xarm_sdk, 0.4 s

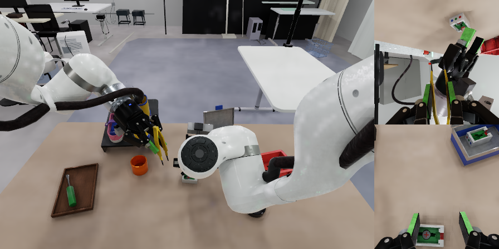R 462 -25 47, 61 -4 -79, -5 -100 1, 68. L 435 94 164, -52 -68 -52, 80 -61 -1, 29. Camera -19 15 599, 79 -1 -61, -1 -100 1
right.set_servo_cartesian([462.5, -24.6, 46.6, 179.4, -37.6, -2.5])
right.set_gripper_position(657)
left.set_servo_cartesian([434.9, 93.7, 164.3, -178.5, 59.0, 54.0])
left.set_gripper_position(282)

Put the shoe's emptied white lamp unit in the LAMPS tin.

right.set_servo_cartesian([426.2, -2.6, 43.1, 180.3, -40.1, -6.9])
left.set_servo_cartesian([433.0, 91.3, 170.3, -180.0, 60.9, 51.7])
left.set_gripper_position(275)
